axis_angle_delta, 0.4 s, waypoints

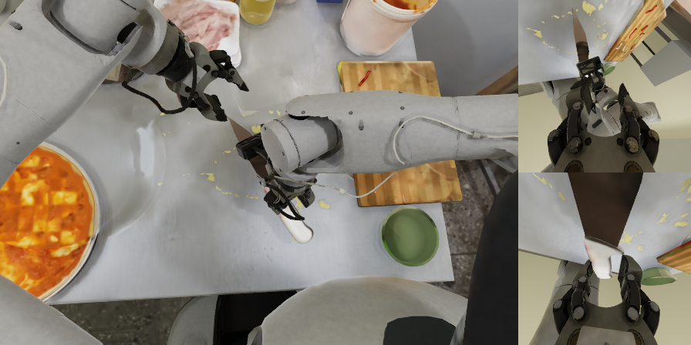R 279 22 75, -22 -9 -97, 47 -88 -3, 49. L 429 139 239, -11 -68 -73, 57 -64 51, 43. Camera 144 189 831, 25 -14 -96, -5 -99 13

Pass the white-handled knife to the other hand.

right position: 3.0 -4.7 3.5; rotation: 0.71 0.21 -0.67 26.4; gripper: 0.6
left position: -5.3 -6.2 -0.4; rotation: 0.09 -0.84 -0.54 16.0; gripper: 4.2
